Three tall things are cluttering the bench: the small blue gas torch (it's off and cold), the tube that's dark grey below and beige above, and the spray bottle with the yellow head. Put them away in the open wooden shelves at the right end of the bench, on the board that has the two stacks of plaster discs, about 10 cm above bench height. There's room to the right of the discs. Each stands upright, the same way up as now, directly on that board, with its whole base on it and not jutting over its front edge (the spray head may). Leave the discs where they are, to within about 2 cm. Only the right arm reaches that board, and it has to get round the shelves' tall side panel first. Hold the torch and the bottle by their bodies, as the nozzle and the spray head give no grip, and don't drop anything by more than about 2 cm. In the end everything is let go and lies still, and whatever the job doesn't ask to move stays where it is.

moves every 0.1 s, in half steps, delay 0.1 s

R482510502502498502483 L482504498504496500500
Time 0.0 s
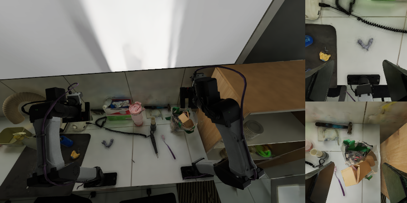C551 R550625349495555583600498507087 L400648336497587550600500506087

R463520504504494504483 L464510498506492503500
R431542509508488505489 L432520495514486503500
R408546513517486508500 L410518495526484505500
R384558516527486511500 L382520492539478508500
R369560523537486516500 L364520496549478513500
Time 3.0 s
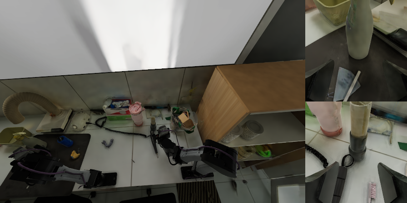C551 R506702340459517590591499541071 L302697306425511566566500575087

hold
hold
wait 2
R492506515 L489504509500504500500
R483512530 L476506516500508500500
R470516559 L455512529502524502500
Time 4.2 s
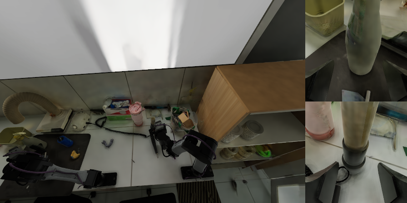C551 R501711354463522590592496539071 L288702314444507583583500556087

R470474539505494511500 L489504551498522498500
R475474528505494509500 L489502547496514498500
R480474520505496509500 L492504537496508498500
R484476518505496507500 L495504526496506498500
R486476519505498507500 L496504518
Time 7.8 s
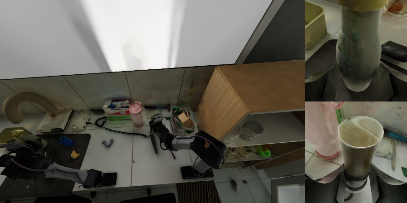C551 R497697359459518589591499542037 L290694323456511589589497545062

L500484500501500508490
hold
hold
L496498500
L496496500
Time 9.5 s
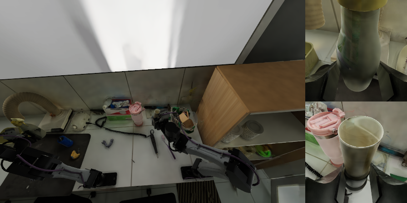C551 R506663348451507587587504549037 L305670336471504596595506529062

R580448388484470476490 L630482562492536483490
R590466385483472472490 L637494556492538483490
R608488389483480472490 L644508549492540483490
R622498394483488474490 L648516542492540485490
R637516402483502474490 L652526532493542487490
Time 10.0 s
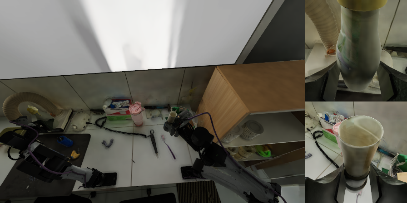C551 R527642326440505580580504560037 L332663348495506600600504505062

R643522402482512476490 L652530526493542489490
R648540413480528478490 L653536518493544489490
R661548424480546480490 L651538514493544491490
R651552437480568482490 L654542506493544491490
R625552441479570486490 L653546500493544491490
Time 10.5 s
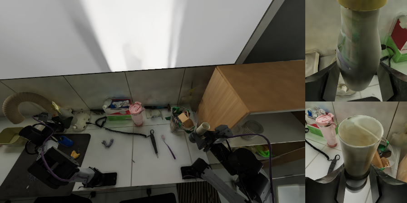C551 R558638307460507591592503540037 L362666353522506597597504478062

R603550458479582488490 L654548492493544491490
R582544464481582492490 L650548487493544491490
R564534468484582494490 L649548481493544493490
R551524469490578499490 L647548479492546495490
R545518471492576499490 L646548473492546495490
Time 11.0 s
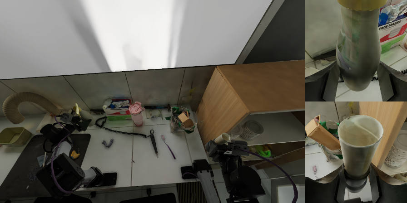C551 R580644298531514594595501468037 L395672351551507586586504449062

R543512474494574499490 L646550467493546493490
R546510479494574499490 L645554461489546491490
R552508481496574500490 L643552459491546493490
R572508487496574502490 L641544456492548495490
R591508491496576502490 L639540454494548497490
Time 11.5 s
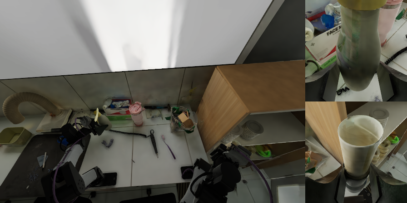C551 R588645290576515564564501423037 L422679345573507568568502427062

R636504504496570502490 L636538450494548497490
R674498512498564502490 L634536450494548497490
R700496531498544502490 L630536447492546497490
R712492530500540496490 L628534449492546499490
R710486528505530490490 L624538449488542499490
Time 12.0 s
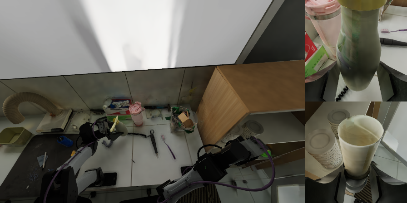C551 R620648291594524525526499403037 L455683332594506533533507406062

R705484537506518484490 L620546448484540500490
R703486539506508483490 L614558444482538502490
R701490539506504483490 L609562441484536502490
R697496541506496484490 L583574452486526503490
R692490548506490483490 L560582464488516503490
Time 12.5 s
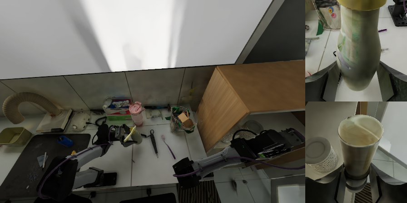C551 R658656298594529518519499402037 L477691318600507502502504400062

R689474554506486479490 L530576485490506503490
R689460560507484473490 L514566499492500503490
R686466566505480474490 L506550505494496501490
R684482567504480480490 L504546504494496501490
R680498569502478484490 L502544500492498503490
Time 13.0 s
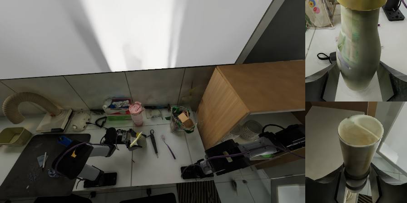C551 R694655310593523527528501404037 L480699318600506501500505400062

R675508573501478488490 L500542498490498503490
R669524574501478490490 L498536498487498505490
R667540578501476494490 L498534496485498505490
R651564578500478496490 L498532496485498507490
R635588576498478500490 L498534496483498506490
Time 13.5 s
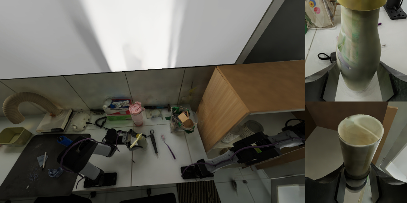C551 R726656323591515538538500407037 L481699318600505501500507400062

R594612560495482506490 L498536496483498506490
R567622547495486510490 L498536496483498506490
R537616534495490510490 L498530496485498507490
R523598529497492508490 L498518496489498505490
R514578524498492504490 L498510496494498503490
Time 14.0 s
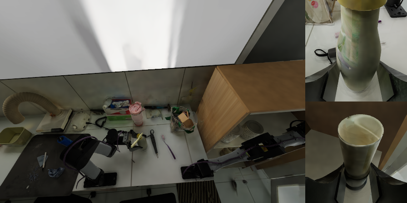C551 R740672328589518542543501410037 L481703318600507501501503400062

R510566523498492500490 L498510496494500503490
R510562521498494498490 L498508496494500501490
R508568521498494500490 L498504498
R506576519498494504490
R504578519497494506490
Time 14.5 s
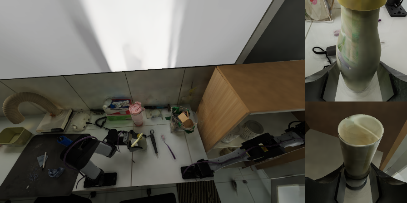C551 R740672329589515543543500410037 L480704317600508501501500400062

R504576519497494506490
R504576519497494508490
R504576519495494508490
R504576519495494508490
R500568516495496508490
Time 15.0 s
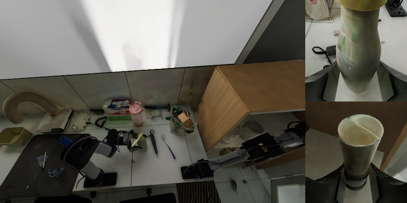C551 R741678330588517544544500410037 L480704317600508501501500400062

R499546512497496506490
R499512506
R500502500
hold
hold
